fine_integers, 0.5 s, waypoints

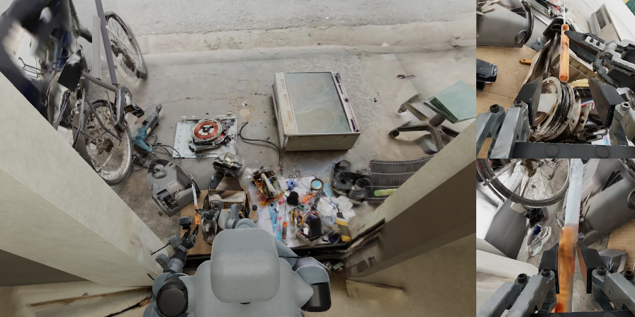R 412 213 254, 48 80 -37, 36 -56 -75, 19. L 316 229 260, 89 -26 -38, 2 -80 60, 51. Camera -90 11 1511, 54 -1 -84, -3 -100 -1
41229,21319,25396,-20297,-963,-7678,1936,31555,22852,26018,21895,4687,13243,5072

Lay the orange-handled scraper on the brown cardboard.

41264,21315,25397,-20301,-964,-7678,1224,36037,21511,24194,21811,4657,13348,5027
